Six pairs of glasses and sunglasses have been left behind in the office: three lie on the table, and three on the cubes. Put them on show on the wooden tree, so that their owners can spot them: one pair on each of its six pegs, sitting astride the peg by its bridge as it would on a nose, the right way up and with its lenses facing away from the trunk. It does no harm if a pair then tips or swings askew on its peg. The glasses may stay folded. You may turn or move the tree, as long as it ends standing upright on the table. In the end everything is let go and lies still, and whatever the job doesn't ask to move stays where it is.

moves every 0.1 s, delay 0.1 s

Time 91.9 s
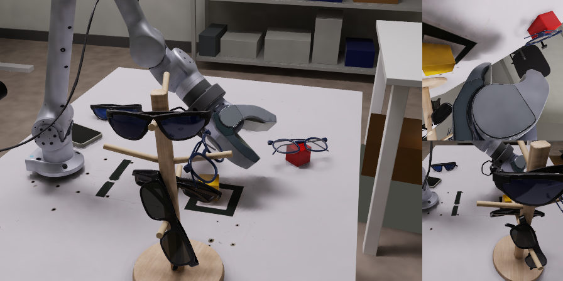C529 R529628475570561463566465567078

R510504521488482503500
R509503520489484502500
R508502518490486501500
R507502517490487501500
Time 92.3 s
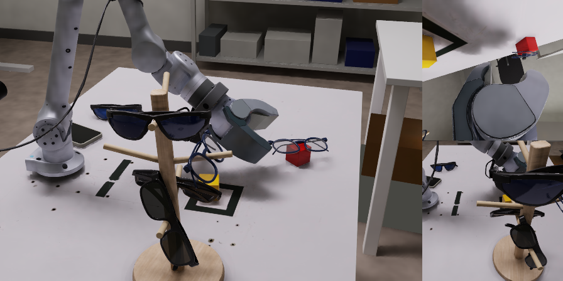C529 R533628483577557470548480586078

R505502514491488501500
R504502513493490501500
R503502510494493501500
R503502507496495501500
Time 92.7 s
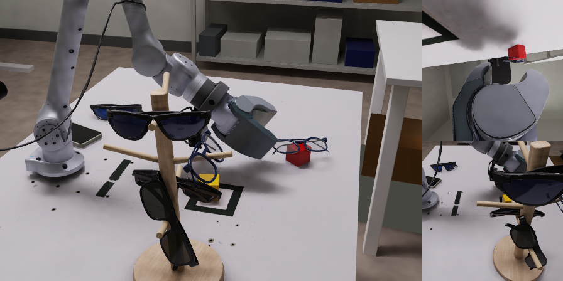C529 R535628488580554475535491593078

R501501504498497500500
hold
hold
hold
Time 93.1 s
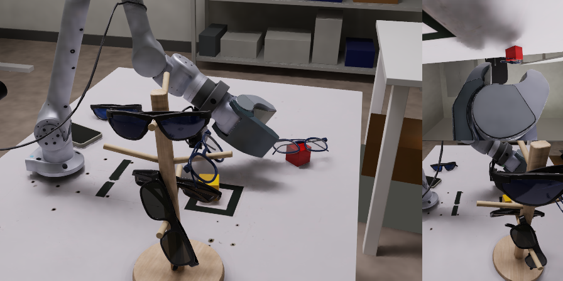C529 R535628489581554476533493594078

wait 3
R513506503
R536518508501500500500
R542522509
R523513505
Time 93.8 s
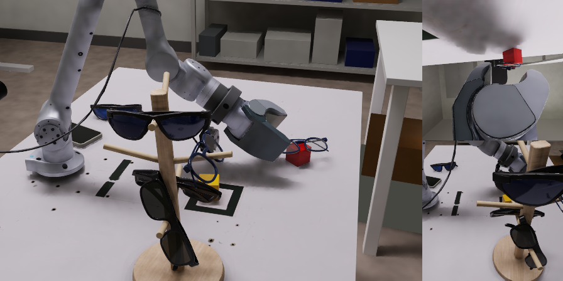C529 R546634492581554477532492594078

R505504501
hold
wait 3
R501500501501500500492
R501500502501500500492
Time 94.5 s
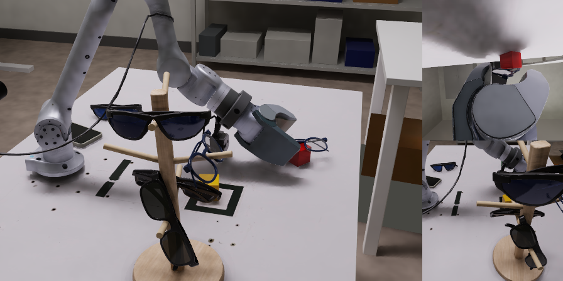C529 R547635492581554477532492594075

R501499502500500500484
R501499502500500500484
R501499501500500500484
R501499501500500500484
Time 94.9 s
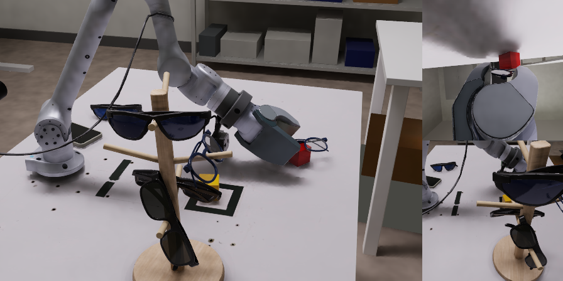C529 R547635493581555477532491594054

R501499501500500500486
R501499500500500500489
R501499500500500500492
R500499500500500500492
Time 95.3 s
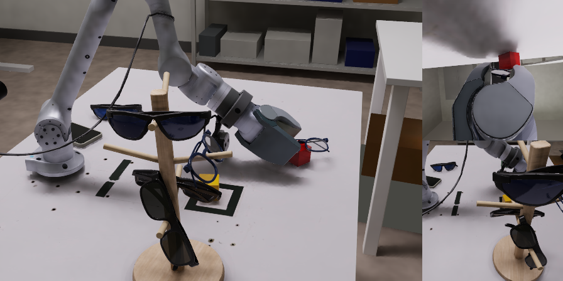C529 R548635493581555477532492594052

R500495500
R500491500
R501482500
R501475500
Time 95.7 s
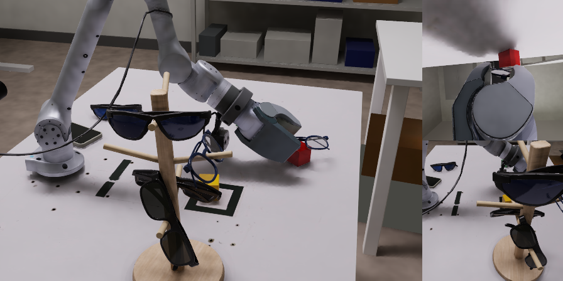C529 R547632493580555477532492594052

R502464500
R501457500
R502471500
R502489500
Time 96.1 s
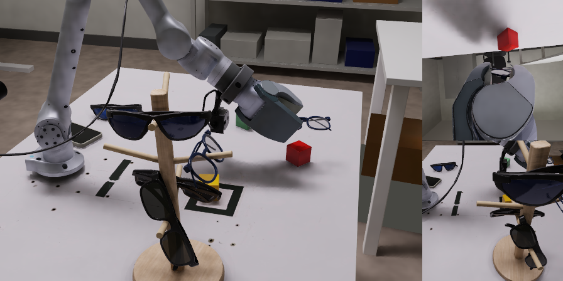C529 R548618493581554477532491594052

hold
hold
R499498496501502499490
R499492486503506498490
R499481471505511496490
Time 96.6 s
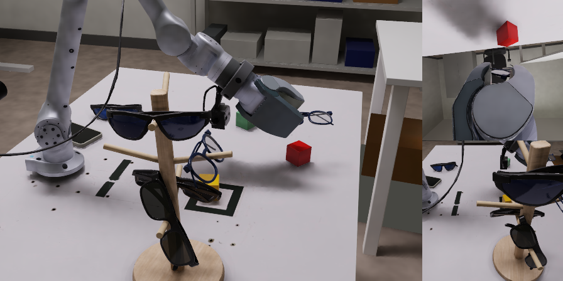C529 R547618491580554476535489593052

R498470457507517493490
R494461444509522490490
R488455434511525488490
R479448426512528486490
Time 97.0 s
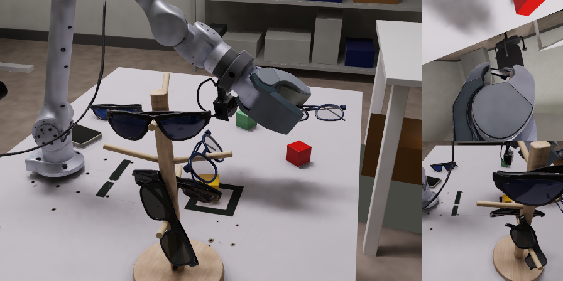C529 R544604470577549459558471576052

R468442420513531483490
R457437418513533480490
R445435420512534478490
R433434425510534476490
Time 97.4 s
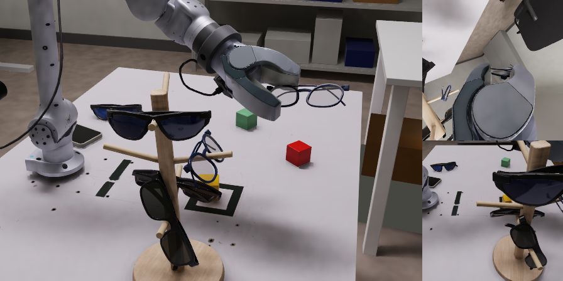C529 R527580438564540434573441535052

R423435432509533475490
R415437442507533474490
R409439453505532474490
R408444466503530474490
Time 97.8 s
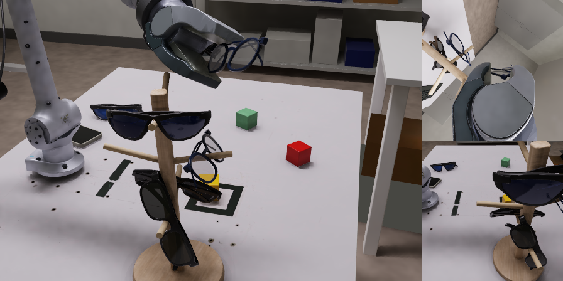C529 R494555414540530413552415495052

R409449477501528475490
R414456488500525477490
R421462496499523479490
R432468502498519482490
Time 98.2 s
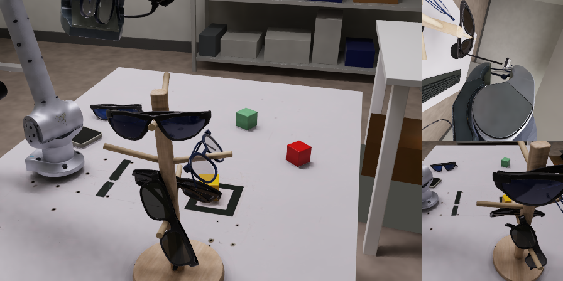C529 R459537408514522403515403480052

R446475506497515485490
R459482507497511489490
R477490505499506494490
R490496502500503498490
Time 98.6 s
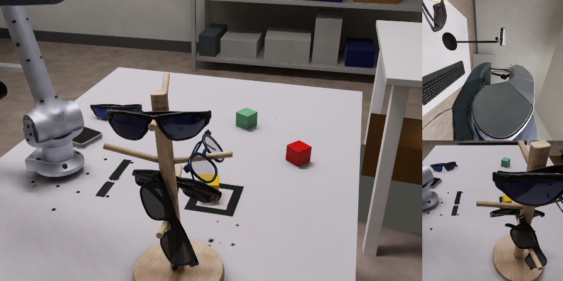C529 R442530411501518402496402482052

R497498500
hold
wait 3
R509516499503498501490
R531556500512492504490
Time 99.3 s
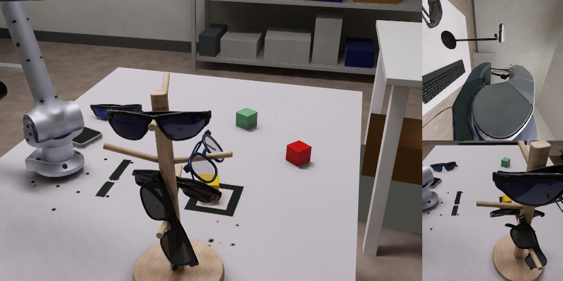C529 R442531411501519402496402481052

R551601507523486509490
R551623520528485513490
R536612530526488514490
R519575526517492510490
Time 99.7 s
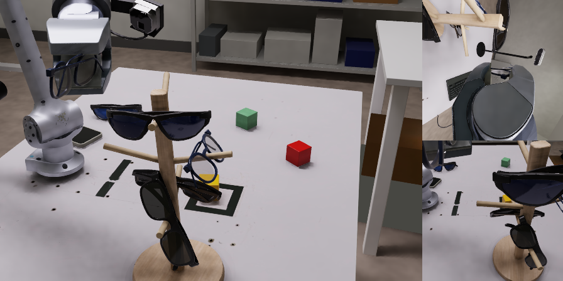C529 R460575417512553416515415449051

R508530512507496504490
R503506503
hold
hold
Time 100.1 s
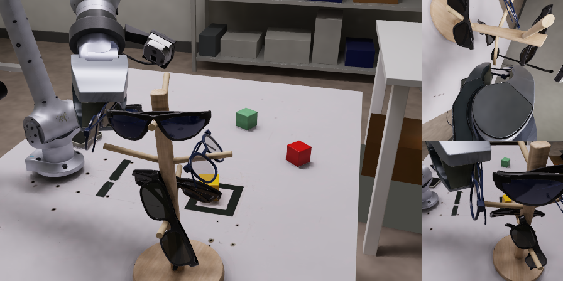C529 R462582420513558420520419445051

hold
R507512499
R519532497
R519539499501500502490
R509523501
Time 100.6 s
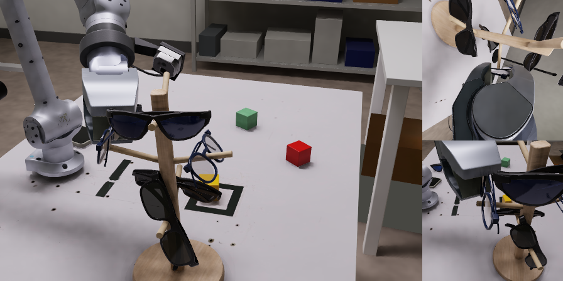C529 R467592419513558420520419444051

R503506501
hold
hold
hold
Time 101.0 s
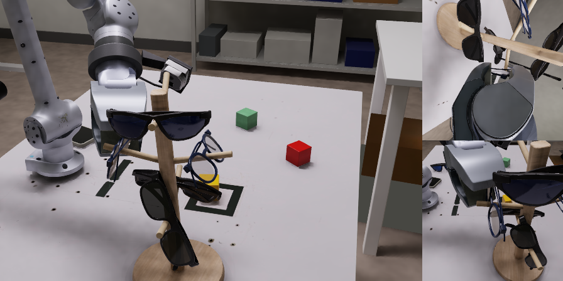C529 R468593420512559420521420444051

hold
R500501500
R500502500
R500503500
R500503500
R500503500
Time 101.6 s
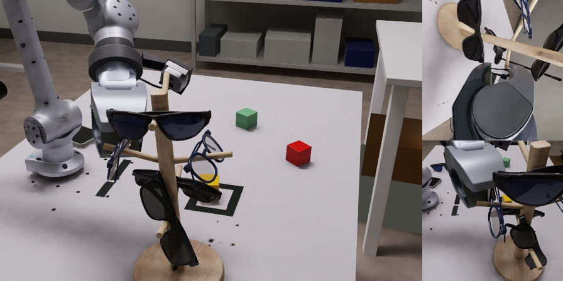C529 R468594420513559420521420444051

R500503500
R500503500
R500504500
R500500500
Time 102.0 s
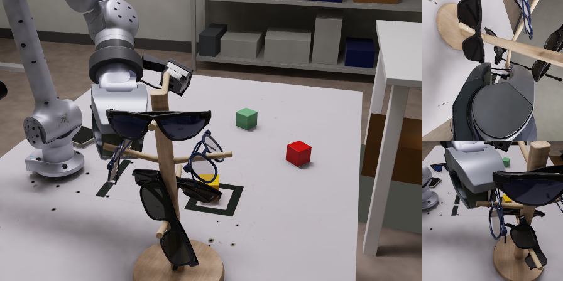C529 R468594419513558420520419445051

hold
hold
hold
hold
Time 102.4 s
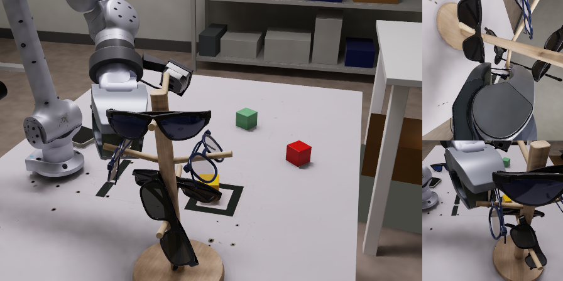C529 R468594419512559420521419444051

R500501500500500499520
R500502501500500499520
R499503501500500500514
R499502501
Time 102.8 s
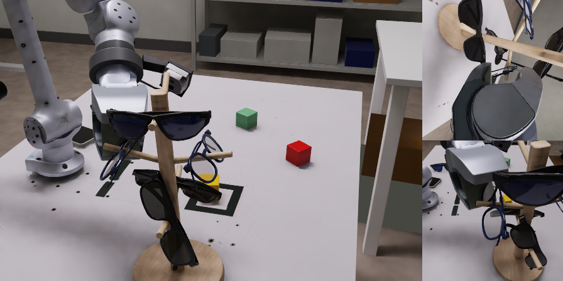C529 R468595420513559420520420444069

R500501502
R500501502
hold
hold
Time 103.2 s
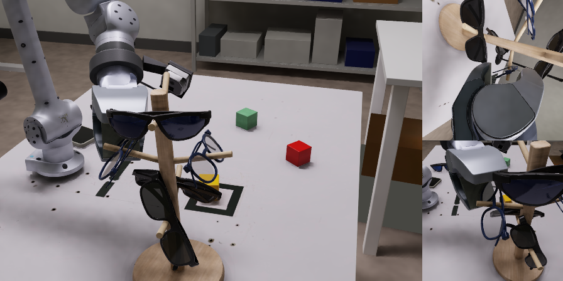C529 R468596420513559420521420444070

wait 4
R501499506
R504497521502497499500
R507494537503493498500
R505490544503492498500
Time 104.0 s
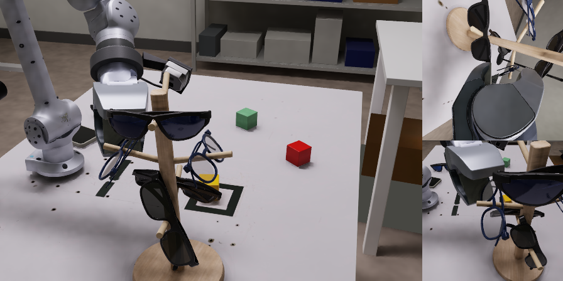C529 R468595428516560422521421443070

R502490540503492499500
R501492526502494499500
R502496511500497499500
R502499502
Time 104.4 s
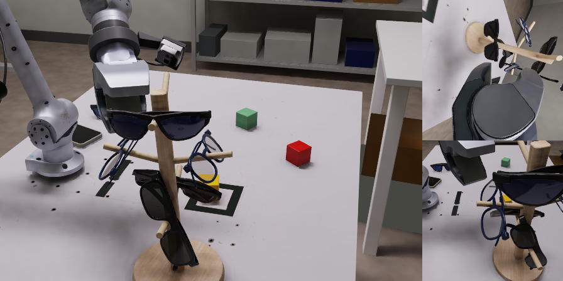C529 R469592439522562425524422442070

R501500500
hold
hold
R503502503502499500500
R511507510505498500500
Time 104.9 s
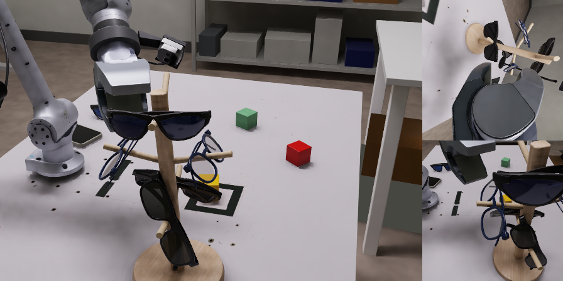C529 R469592440523563426524422442070

R522514520510496499500
R532522533515494499500
R536528545519494500500
R537533558522494503500
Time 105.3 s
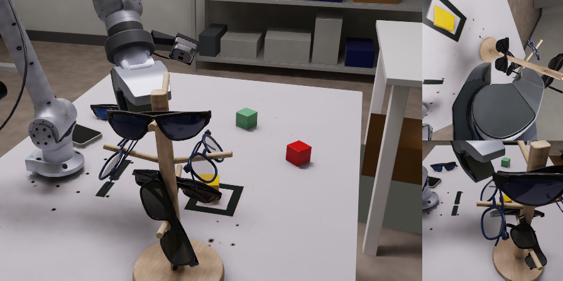C529 R480601453528576442527436428070

R533536570525496506500
R525537582527498509500
R515537591527500512500
R502535596526502517500
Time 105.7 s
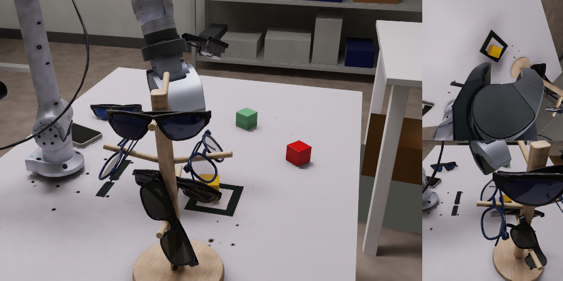C529 R490616486519596477532472409070

R489531597523504521500
R477525596519506524500
R467520593515508527500
R460515586511509528500
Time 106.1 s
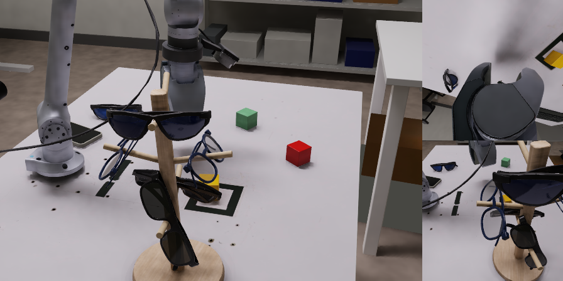C529 R482627525484598508523511403070

R455510577506509528500
R453505568502509527500
R456502558499508525500
R460501547497507522500
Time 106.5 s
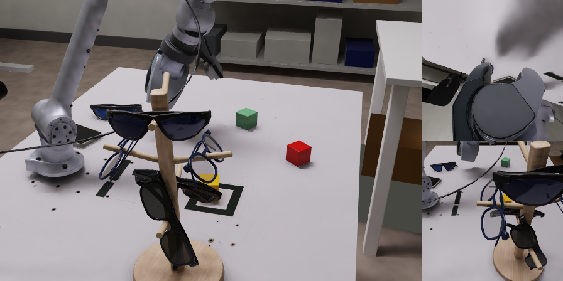C529 R463629554449584518500521402070

R467500537496505518500
R476500526496503513500
R486500515498502507500
R494500506
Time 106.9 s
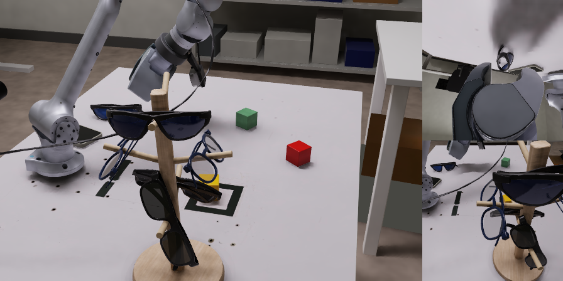C529 R452629566435574518491516402070

hold
hold
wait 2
R495507499
R483521495
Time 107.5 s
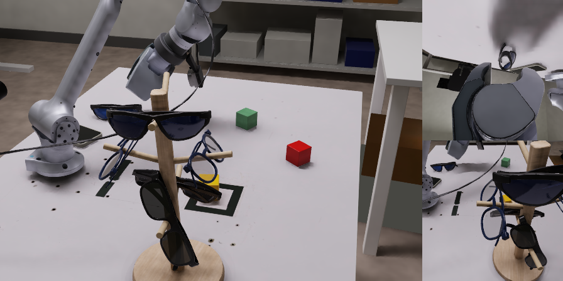C529 R452630566435573519490516402070

R472530491
R474524490
R487509494
R497501498
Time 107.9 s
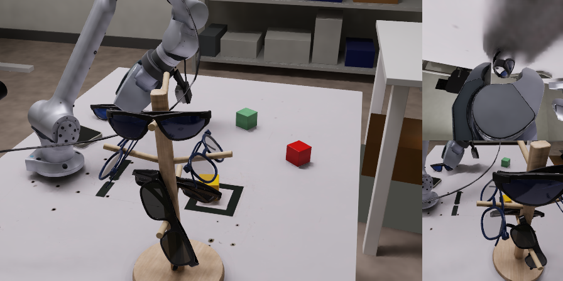C529 R443639563434573518490516402070

hold
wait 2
R500499499500500499492
R500500498500500499492
R500500497500500500484
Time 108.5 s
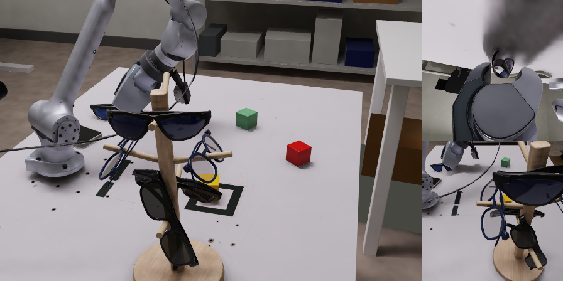C529 R443639563435574518490516402063

R500500497500500500484
R500500498500500500484
R500500499500500500484
R501500499500500500484
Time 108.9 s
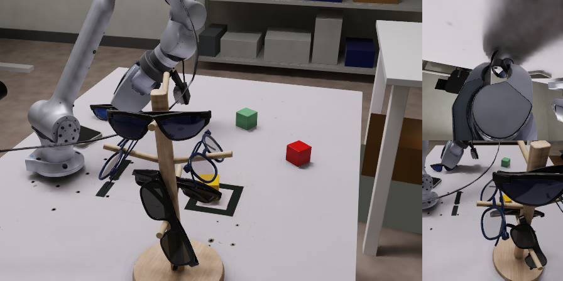C529 R443639562435573518490516402042

R501500499500500500488
R500500500500500500492
R500500500500500500492
R500501500500500500492
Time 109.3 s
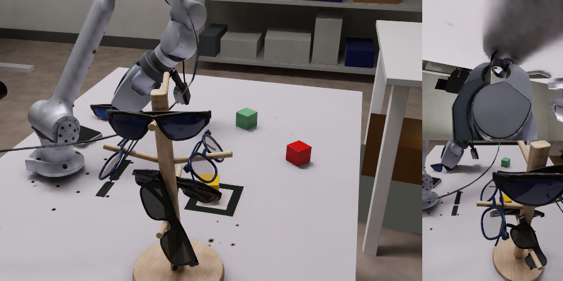C529 R443639562435573518490516402042

R500496500
R500491500
R501483501
R501477501
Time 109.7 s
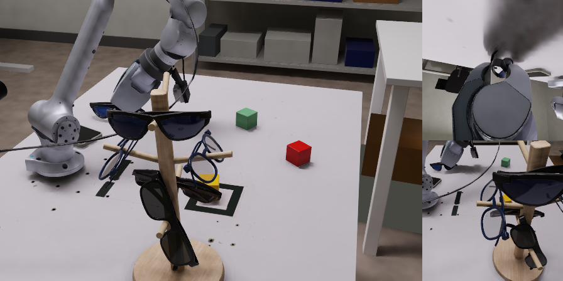C529 R443635562434573518490515402042

R501467501
R501459501
R502475502
R501493502
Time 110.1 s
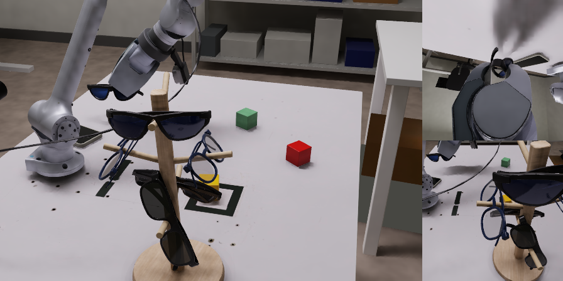C529 R443623562435573518490516402042

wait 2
R501499500
R504498499502500499490
R508497499504500497490
R512496498506500496490
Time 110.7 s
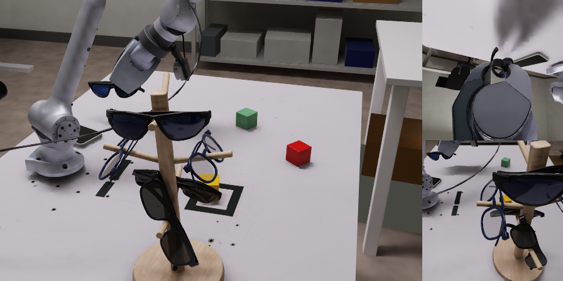C529 R445622562436574520491519402042

R516494496508499495490
R520492494509499494490
R524491493510498493490
R527490492511498491490
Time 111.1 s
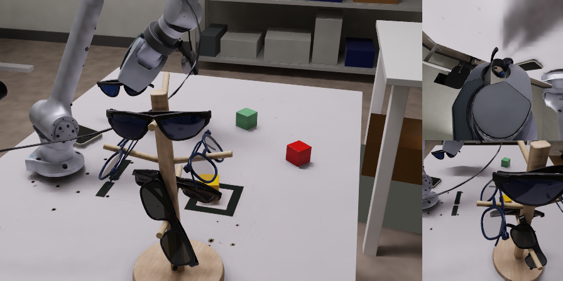C529 R452619560441576528496532405042

R529488490512498489490
R532486487513498488490
R534485484513498486490
R534484480512498485490
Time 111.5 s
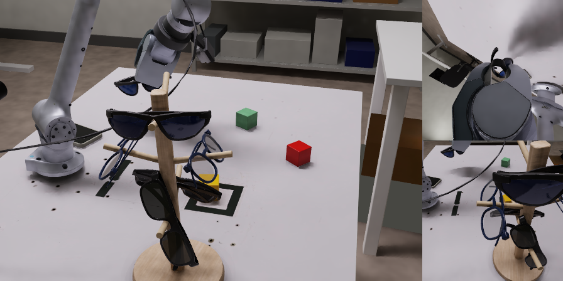C529 R464614555453579540508549413042

R535482477512497483490
R534482475511497481490
R534480472509497480490
R533479468508496479490
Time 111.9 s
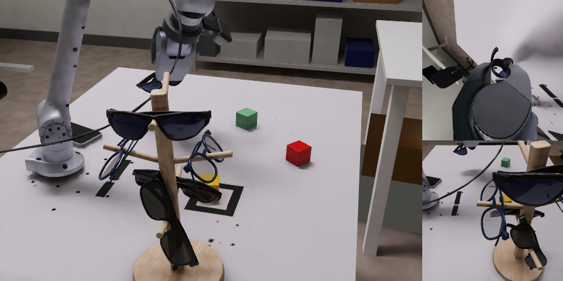C529 R477607545471582550529557423042

R531478465507496478490
R528477463505496477490
R526477461502496476490
R523476459500496476490
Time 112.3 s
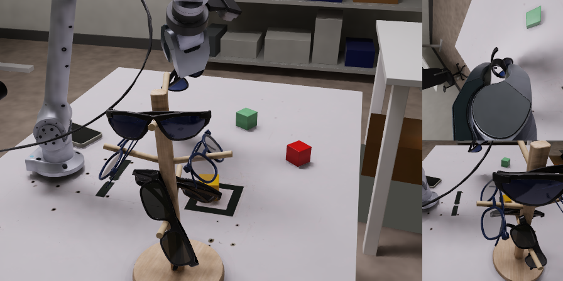C529 R489598530495583555554549431042

R520475458499495476490
R517475457497496476490
R513475456494496477490
R509474456492496477490
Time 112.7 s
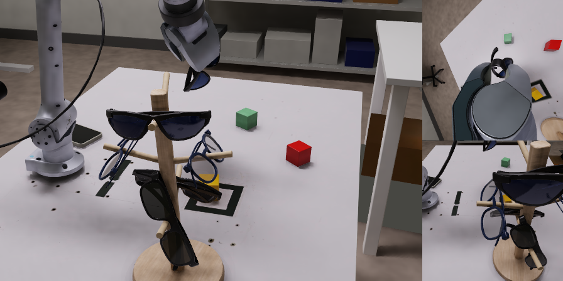C529 R496588513519583552573523436042

R506475457491496479490
R503475459489496480490
R500476460488497481490
R496477462487497483490
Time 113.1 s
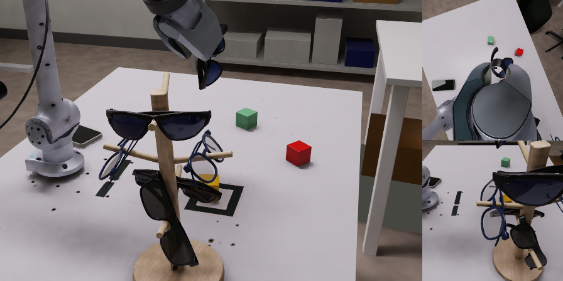C529 R497578497540582541581490442042

R494478464486497484490
R493478467485497486490
R492479470485498488490
R490481473485498489490
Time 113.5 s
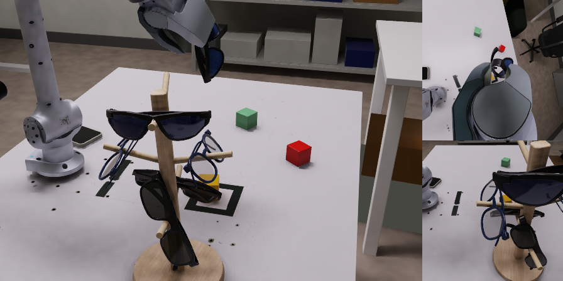C529 R494570484555579527579462452042

R490483476486499491490
R490484479487499492490
R491486482488498494490
R491488485489499495490
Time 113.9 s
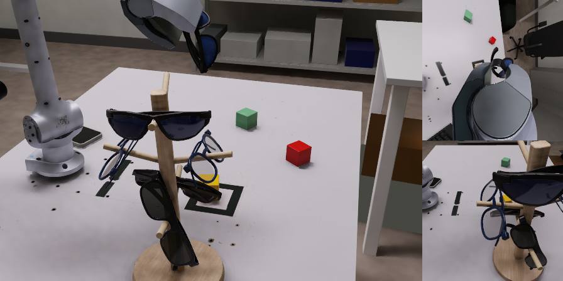C529 R490564475563577514575445464042

R492490488491500496490
R493492490493500497490
R495494493495500498490
R497496496497500499490
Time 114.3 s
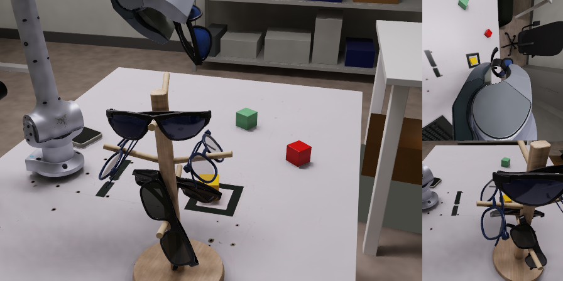C529 R487561471566575506573438471042

R499498498
hold
hold
hold
